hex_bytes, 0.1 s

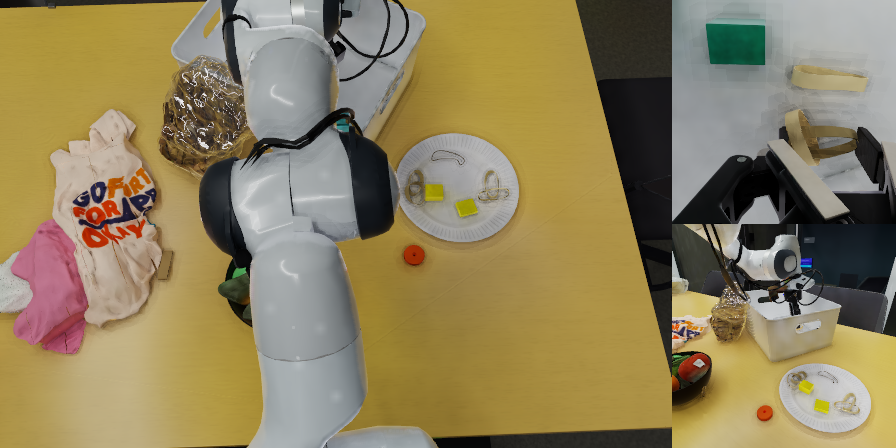R -34 974 792, 8 99 14, -67 -6 74, 53. Camera 1014, 0 92 40, 100 0 0

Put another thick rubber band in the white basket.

80080080080280880039F
